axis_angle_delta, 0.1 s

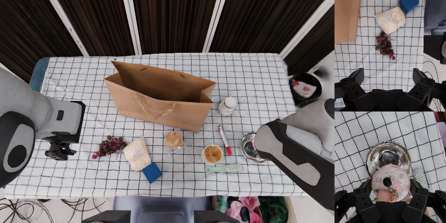R 355 -402 154, 1 0 -100, -93 36 -1, 66. L 337 244 322, 2 0 -100, -100 2 -2, 85. Camera 203 -24 842, 38 0 -93, 0 -100 0

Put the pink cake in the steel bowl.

right position: 0.2 -1.4 -4.2; rotation: -0.01 0.44 0.90 2.1; gripper: 5.1
